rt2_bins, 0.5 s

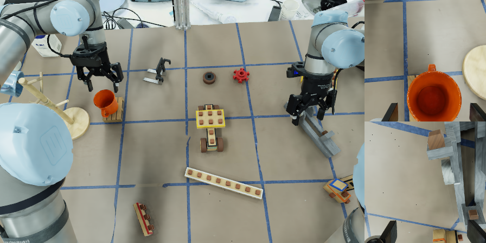R 483 -390 99, -54 -4 -84, 21 -97 -9, 86. L 623 283 112, -49 6 -87, 8 100 2, 87. Camera 177 -20 802, 42 4 -91, -2 -100 -5

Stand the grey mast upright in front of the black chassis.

0 132 112 129 122 120 147 6 128 128 128 128 128 128 0
